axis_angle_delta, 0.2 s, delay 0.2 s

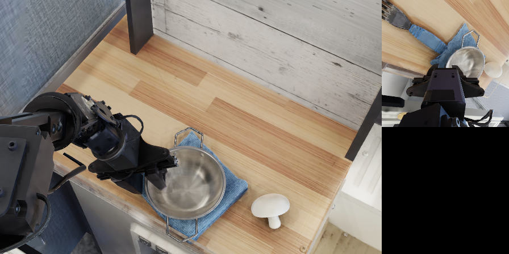R 222 50 35, 19 -30 -93, 50 -79 36, 28. Camera 14 -140 616, 44 27 -86, 53 -85 0

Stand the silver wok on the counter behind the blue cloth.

position: 0.0 -0.1 0.5; rotation: 0.11 -0.60 -0.79 0.6; gripper: 0.0
